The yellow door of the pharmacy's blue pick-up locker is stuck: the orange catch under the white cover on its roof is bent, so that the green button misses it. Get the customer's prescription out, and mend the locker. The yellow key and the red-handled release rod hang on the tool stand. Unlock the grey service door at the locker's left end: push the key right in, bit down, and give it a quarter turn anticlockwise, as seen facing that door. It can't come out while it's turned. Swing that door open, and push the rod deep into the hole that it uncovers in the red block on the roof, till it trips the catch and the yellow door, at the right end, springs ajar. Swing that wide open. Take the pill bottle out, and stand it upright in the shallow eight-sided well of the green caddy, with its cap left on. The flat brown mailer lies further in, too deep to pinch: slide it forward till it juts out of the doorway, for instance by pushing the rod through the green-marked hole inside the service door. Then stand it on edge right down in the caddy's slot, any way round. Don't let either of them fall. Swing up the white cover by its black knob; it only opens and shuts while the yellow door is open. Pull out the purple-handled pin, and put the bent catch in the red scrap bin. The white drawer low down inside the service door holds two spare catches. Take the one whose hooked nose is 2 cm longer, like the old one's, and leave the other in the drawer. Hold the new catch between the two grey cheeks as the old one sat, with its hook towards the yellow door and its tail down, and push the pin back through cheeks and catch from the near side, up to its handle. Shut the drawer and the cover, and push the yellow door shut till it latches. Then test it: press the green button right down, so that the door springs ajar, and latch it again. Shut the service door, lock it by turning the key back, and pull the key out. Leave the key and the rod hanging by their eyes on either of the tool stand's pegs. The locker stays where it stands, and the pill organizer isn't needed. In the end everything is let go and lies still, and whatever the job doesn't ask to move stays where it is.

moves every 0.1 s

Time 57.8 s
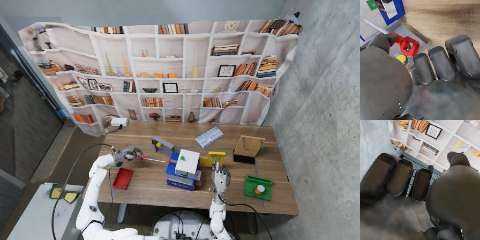C550 R550745380516506599467594500034e580778244 L432788410582551473494555583013e391745300

R482485509504500494500 L516437515511501498490
R495495503 L523438511512501498490
L534443504513502499490
L541450498514502500490
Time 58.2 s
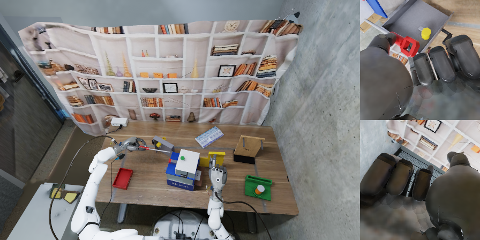C550 R547742381516503599470595502034e579779248 L440767414583552480495542590013e388741298

L550457493514503500490
L554463490514503500490
L558470487515502500490
L561475486515502500490
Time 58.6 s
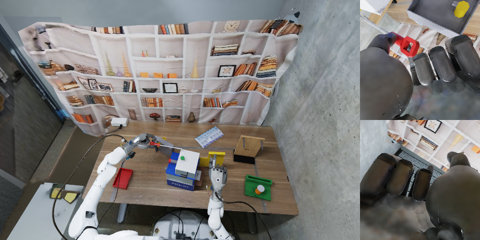C550 R547742381516503599470595502034e579779248 L463751410583556491497520598013e387743293

L564481484515503500490e503508496
L566484484515502501490e506509501
L567489483513502502490
L568489483513502501490
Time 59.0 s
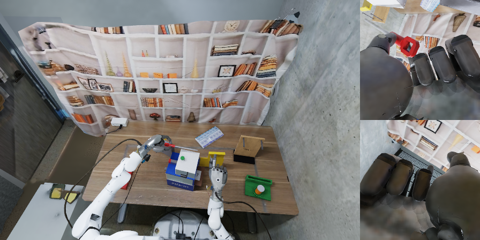C550 R547742381516503599470595502034e579779248 L487746405581558503498499600013e390747293

L568489484514502501490
L569489484513501501490
L570491484512501502490
L571491484512502502490
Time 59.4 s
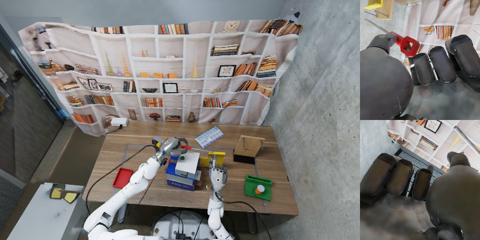C550 R547742381516503599470595502034e579779248 L509744400579560513497482598013e397754298

L569491484510502503490
L567492484509501503490
L560490485508501503490
L553491485506502503490
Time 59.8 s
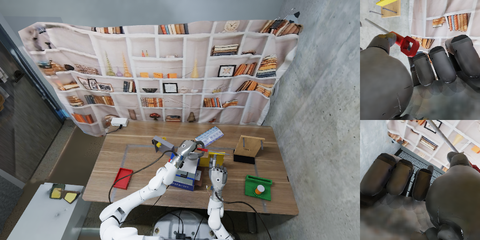C550 R547742381516503599470595502034e579779248 L533742394576561522498468595013e411760308

L531493491503502502490
L513495495
L501498501
L500498501
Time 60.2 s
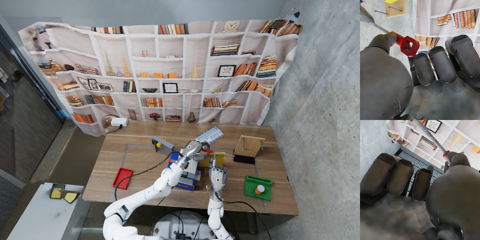C550 R547742381516503599470595502034e579779248 L540740391575562522500466594013e415760311

L500498501
L500498501
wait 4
R501501510501499499500
R502502520501498497500
R503501522501499497500
R504499518
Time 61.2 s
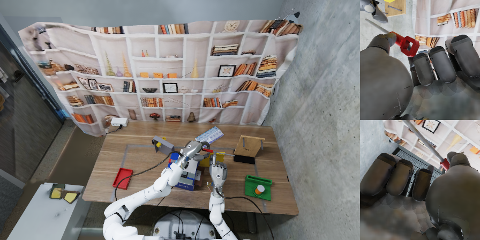C550 R548743388514502599472596502034e580779253 L540740392575562523500466594013e416760311

R502499516
R502499516
R501499510500500500467
R501499504500500500467
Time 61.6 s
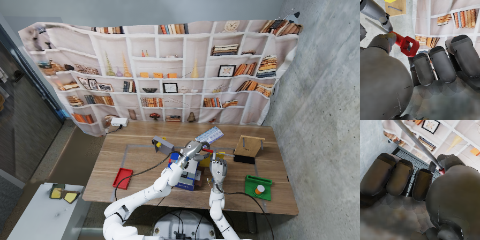C550 R549743392514501599472596503005e580780257 L540740392575562522500466594013e416760311

hold
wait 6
L500500500500500500525
L500500500500500500525
L500500500500500500518
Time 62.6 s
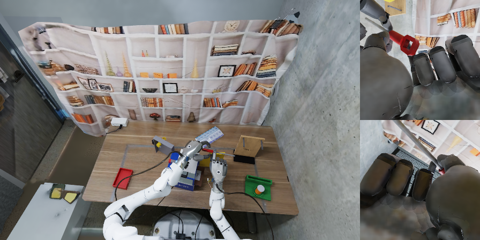C550 R549743393514502599472596502005e580780258 L540740392575562523500466594032e415760311

hold
hold
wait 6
L488496500
L476493500
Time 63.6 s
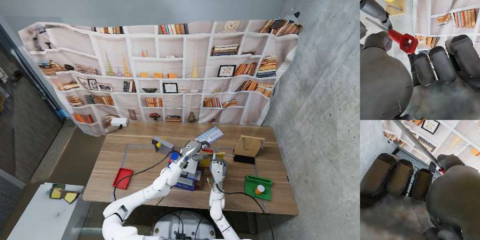C550 R549743393514502599472596502005e580780257 L538739392576562522501466594033e413759310

R512504501500500502498 L463491501
R524509501500499504498 L458491501
R538517504498499510498 L454501500497501500500
R545522506496498516498 L453512499495503501500
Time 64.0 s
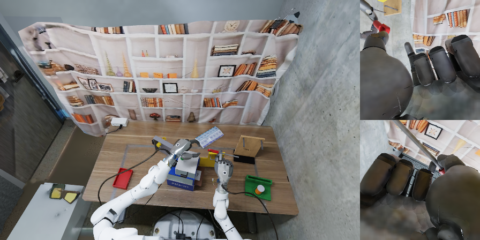C550 R557746393512503599464593502005e582779256 L524736392576561520502468595033e403755305

R551525508496498520498 L448524498494502503500
R554526509497498521498 L443529498493501504500
R555527511498499522498 L442535497492501504500
R555527511498499523498e489503499 L443537496492502504500
